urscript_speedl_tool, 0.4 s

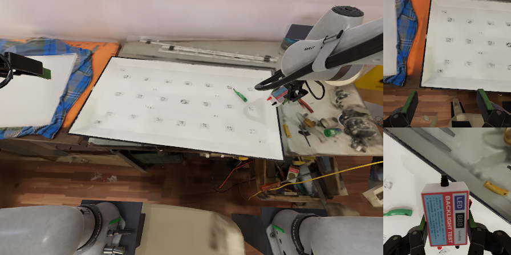R 366 577 426, -1 100 1, 54 1 -84, 57. L -404 295 294, -1 87 49, 100 2 -2, 91. Camera 706, -2 90 44, 100 2 0

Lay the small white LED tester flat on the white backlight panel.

speedl(in_tool([-0.244, -0.142, 0.005, -0.01, -0.06, -0.01]), a=5) # right
rq_move(206) # right
speedl(in_tool([0.000, 0.000, 0.000, 0.00, 0.00, 0.00]), a=5) # left
rq_move(0) # left
